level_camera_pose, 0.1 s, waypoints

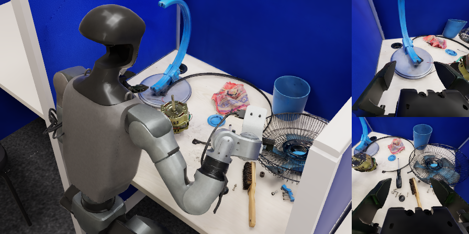R 193 804 795, 21 61 77, 95 6 -31, 82. L -122 898 1162, 81 29 51, 54 -2 -84, 82. Camera 992, 0 67 74, 100 0 0
R548701449521561577595506469082 L469724541581529551554498416082

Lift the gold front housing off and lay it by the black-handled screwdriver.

L471724532587526541543500409082
